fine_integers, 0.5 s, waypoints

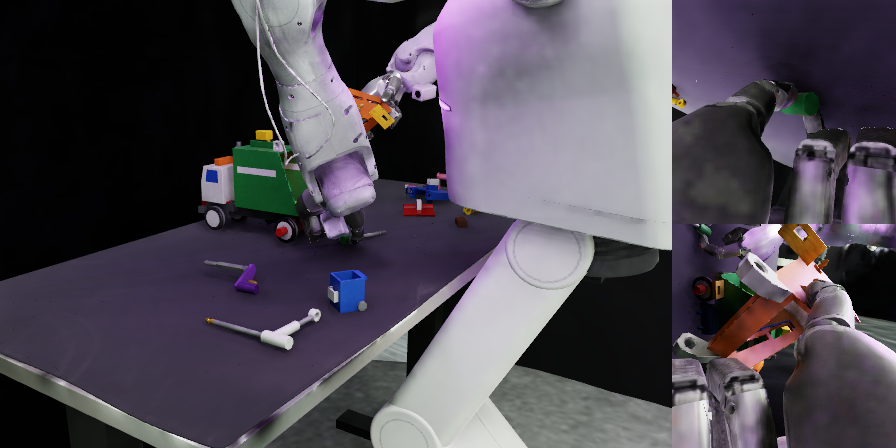R 459 -237 214, -43 82 -37, -74 -9 66, 82, tips -50 -49 202, -52 -147 200, -18 -75 99, 1 -78 91, 19 -87 80. L 373 -9 9, -7 -45 -89, 99 -15 0, 13, tips -40 85 193, -39 107 194, -17 75 101, 3 76 93, 21 82 84. Camera -227 922 338, 54 -80 -26, -83 -56 0
45886,-23719,21375,-14596,20015,16546,8236,-5008,-4860,20247,-5168,-14691,20046,-1754,-7481,9922,107,-7846,9063,1927,-8684,8005,37280,-902,938,21157,18080,-5102,1296,-3963,8500,19320,-3937,10657,19418,-1656,7471,10072,283,7555,9267,2061,8250,8415

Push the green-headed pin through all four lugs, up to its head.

45872,-23738,21355,-14608,20003,16542,4033,-5015,-4842,20245,-5162,-14679,20048,-1754,-7481,9921,110,-7842,9067,1927,-8684,8005,37258,-894,2719,21145,18095,-5107,0,-3974,8478,19332,-3930,10641,19409,-1656,7471,10072,283,7555,9267,2061,8250,8415
